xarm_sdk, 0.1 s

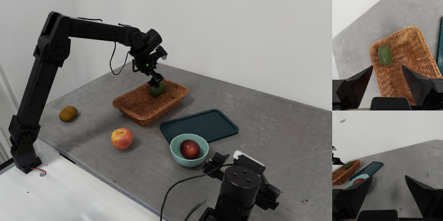R 240 -287 125, 96 12 -26, 5 -96 -26, 87. L 517 188 113, 48 5 -88, -42 -87 -28, 77. Camera -199 -345 585, 68 45 -58, 54 -84 -1
right.set_servo_cartesian([239.9, -287.4, 124.9, -135.0, -68.3, -40.0])
right.set_gripper_position(850)
left.set_servo_cartesian([516.6, 187.9, 112.5, -162.5, -23.0, -32.7])
left.set_gripper_position(752)

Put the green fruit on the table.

right.set_servo_cartesian([239.9, -287.5, 124.9, -135.0, -68.4, -40.0])
left.set_servo_cartesian([522.0, 190.9, 113.3, -163.0, -23.8, -33.4])
left.set_gripper_position(745)
